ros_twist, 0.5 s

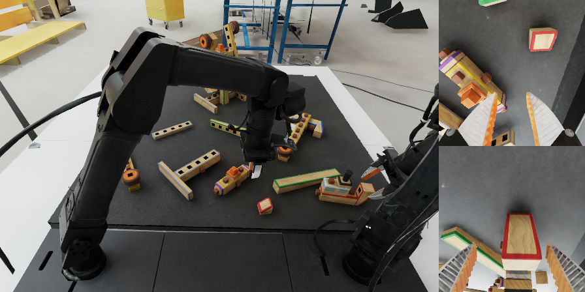R 208 -401 67, 10 45 -89, -99 17 -3, 64. L 211 -77 121, -1 -1 -100, -100 -10 1, 27. Camera -218 11 557, 77 0 -64, 1 -100 1

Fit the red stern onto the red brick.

right_twist: {linear: {x: -0.001, y: -0.001, z: 0.000}, angular: {x: 0.01, y: -0.01, z: 0.00}}
right_gripper: {position: 0.063}
left_twist: {linear: {x: -0.057, y: -0.037, z: -0.063}, angular: {x: 0.07, y: 0.03, z: 0.00}}
left_gripper: {position: 0.026}
